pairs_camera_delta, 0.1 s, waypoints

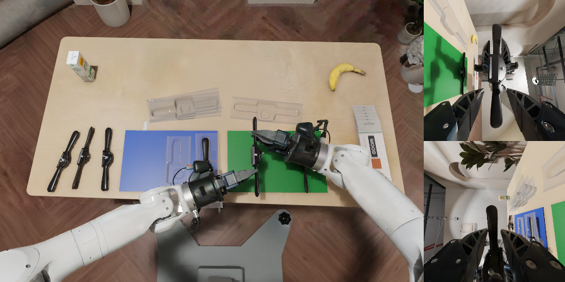R 118 -9 713, -94 -33 12, 2 29 96, 24. L 102 87 691, 94 -34 6, -2 -23 -97, 42. Camera 854, -1 -29 -96

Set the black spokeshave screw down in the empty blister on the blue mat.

R: position x=+0 y=+0 z=+0 rotation rx=-0.1 ry=+0.0 rz=+0.0 grip=-24 | L: position x=+4 y=-2 z=+1 rotation rx=-0.1 ry=+0.3 rz=+0.3 grip=+1
